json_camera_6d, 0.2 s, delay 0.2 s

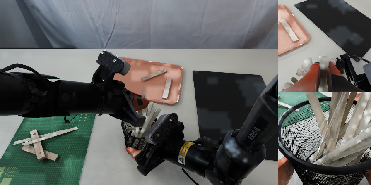R 10 121 506, -68 -9 73, 64 -55 54, 87. L 5 21 440, 72 8 69, 59 45 -67, 6. Camera 483, -1 -70 -72
{"right": {"position": [0.010, 0.121, 0.506], "rotation": [-0.348, -0.833, -0.431, 0.643, -0.546, 0.537], "gripper": 0.087}, "left": {"position": [0.005, 0.021, 0.440], "rotation": [0.360, -0.890, -0.280, 0.592, 0.450, -0.669], "gripper": 0.006}}

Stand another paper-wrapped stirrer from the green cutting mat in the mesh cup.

{"right": {"position": [0.010, 0.121, 0.506], "rotation": [-0.348, -0.833, -0.431, 0.643, -0.546, 0.537], "gripper": 0.078}, "left": {"position": [0.007, 0.046, 0.459], "rotation": [0.359, -0.884, -0.299, 0.588, 0.463, -0.664], "gripper": 0.021}}
